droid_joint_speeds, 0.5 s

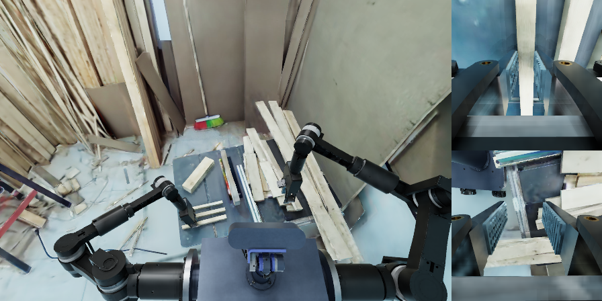R joints 17 64 -83 105 100 -35, 371 -165 283, 0 0 -100, 100 7 0, 39. L joints 18 29 -106 97 -69 31, 350 261 30, 3 -17 -98, 97 25 -1, 17. Camera -127 66 1237, 62 3 -78, 1 -100 -3

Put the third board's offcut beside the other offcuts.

[0.00, 0.00, 0.00, 0.00, 0.00, 0.00, 0.52, 0.00, 0.00, 0.00, 0.00, 0.00, 0.00, 0.58]
